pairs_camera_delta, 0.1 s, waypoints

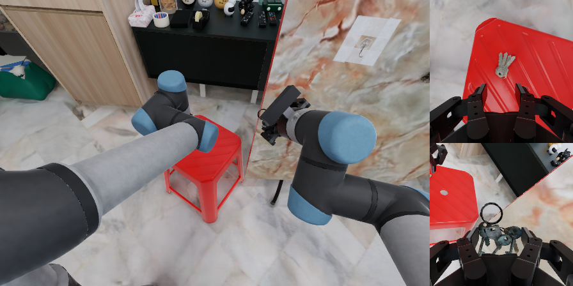R 173 -71 578, -10 -22 97, 66 -75 -10, 63. L -120 -16 796, 0 55 84, 34 -79 51, 42. Camera 750, 0 -55 -83

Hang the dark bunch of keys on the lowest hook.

R: position x=+42 y=-6 z=-31 rotation rx=+5.9 ry=-3.7 rz=+20.0 grip=-40 | L: position x=-1 y=+6 z=+8 rotation rx=-0.1 ry=+0.1 rz=+0.2 grip=-1
